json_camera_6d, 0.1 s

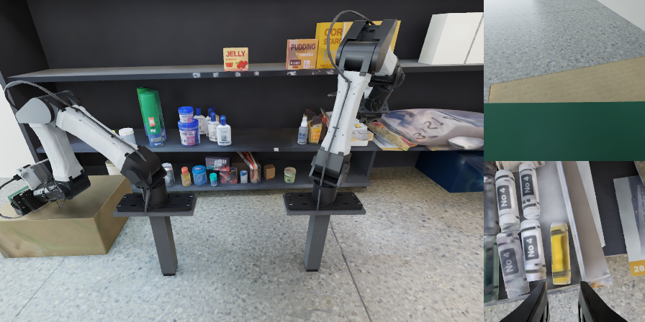R 476 -161 965, 9 44 90, 99 3 -11, 23. L -730 122 845, -91 19 37, 25 -46 85, 88. Camera 439, 0 -89 -46
{"right": {"position": [0.476, -0.161, 0.965], "rotation": [0.071, -0.900, 0.430, 0.993, 0.025, -0.112], "gripper": 0.023}, "left": {"position": [-0.730, 0.122, 0.845], "rotation": [-0.336, -0.868, -0.366, 0.252, -0.457, 0.853], "gripper": 0.088}}

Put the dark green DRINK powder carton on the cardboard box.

{"right": {"position": [0.476, -0.161, 0.965], "rotation": [0.071, -0.900, 0.430, 0.993, 0.025, -0.112], "gripper": 0.022}, "left": {"position": [-0.729, 0.124, 0.846], "rotation": [-0.345, -0.866, -0.363, 0.254, -0.458, 0.852], "gripper": 0.085}}
